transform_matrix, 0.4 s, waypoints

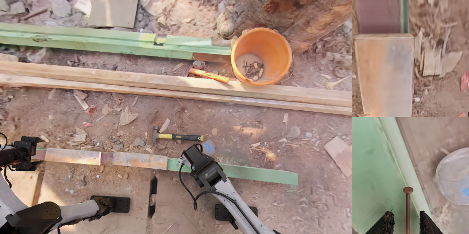R 226 -118 122, 4 0 -100, 92 -40 3, 21. L 244 572 188, 14 2 -99, 99 0 14, 86. Camera 285 -26 914, 19 4 -98, 6 -100 -3
right matrix: 0.397 0.917 0.038 0.226 0.918 -0.398 -0.001 -0.118 0.014 0.035 -0.999 0.122; gripper: 0.021
left matrix: -0.003 0.991 0.137 0.244 1.000 0.000 0.018 0.572 0.018 0.137 -0.990 0.188; gripper: 0.086

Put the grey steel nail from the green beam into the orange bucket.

right matrix: 0.400 0.915 0.052 0.227 0.916 -0.400 -0.017 -0.117 0.006 0.054 -0.999 0.115; gripper: 0.017
left matrix: -0.001 0.986 0.165 0.249 1.000 0.002 -0.009 0.567 -0.009 0.165 -0.986 0.204
